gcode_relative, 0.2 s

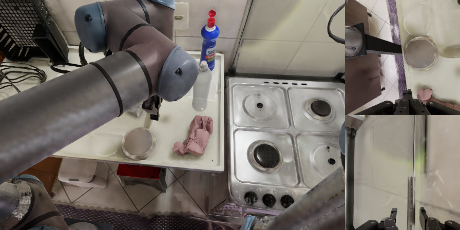R 764 -431 430, 65 1 -76, 76 1 65, 38. L 358 107 304, -37 6 -93, 92 -13 -37, 0. Camera 77 -1 835, 47 10 -88, 11 -99 -5

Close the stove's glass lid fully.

T1 G91 G1 X-29.8 Y-0.5 Z-3.1
